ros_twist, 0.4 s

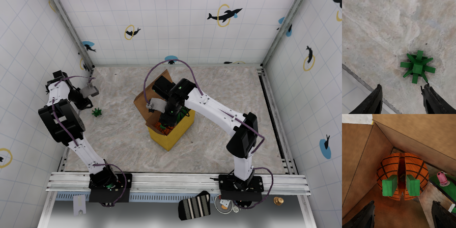R 235 39 209, 5 29 -96, 97 -23 -1, 60. L 387 471 105, 28 -13 -95, -76 -64 -14, 42. Camera -165 -14 946, 50 4 -87, 2 -100 -3

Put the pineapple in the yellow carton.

right_twist: {linear: {x: 0.000, y: 0.000, z: 0.000}, angular: {x: 0.00, y: 0.00, z: 0.00}}
right_gripper: {position: 0.060}
left_twist: {linear: {x: 0.000, y: 0.005, z: -0.001}, angular: {x: -0.02, y: 0.10, z: -0.15}}
left_gripper: {position: 0.045}
